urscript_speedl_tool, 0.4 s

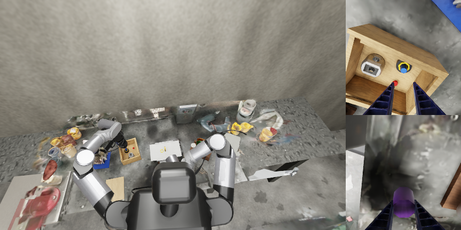R 20 1124 328, 0 100 0, -42 0 91, 32. L -369 1065 557, 0 100 0, -74 0 67, 31. Camera 1155, -1 78 62, 100 1 0

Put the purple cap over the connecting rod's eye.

speedl(in_tool([0.002, 0.001, -0.105, 0.00, 0.00, 0.00]), a=5) # right
rq_move(255) # right
speedl(in_tool([0.002, 0.000, 0.001, 0.00, 0.00, 0.00]), a=5) # left
rq_move(182) # left
